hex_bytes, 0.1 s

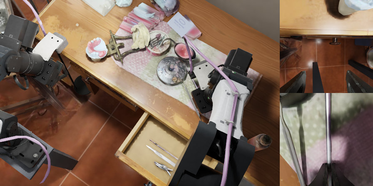R 186 871 243, -8 98 17, 92 1 40, 5. L -235 829 317, 35 91 21, 81 -18 -55, 50. Camera 887, 0 96 29, 100 0 0

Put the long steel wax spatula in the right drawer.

8117EB7458067FB7F7FFF8008008008008008006FC
